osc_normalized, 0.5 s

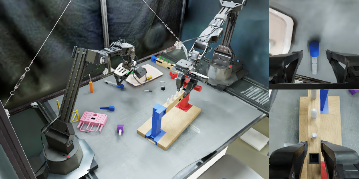R -98 -39 158, -10 50 -86, 98 20 0, 20. L 269 17 48, 19 7 -98, -38 93 -1, 48. Camera -573 586 755, 63 -49 -60, -62 -79 0

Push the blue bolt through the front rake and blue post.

[0.000, 0.000, 0.000, 0.000, 0.000, 0.000, 1.00, 0.017, 0.007, -0.100, 0.000, 0.000, 0.000, -0.54]
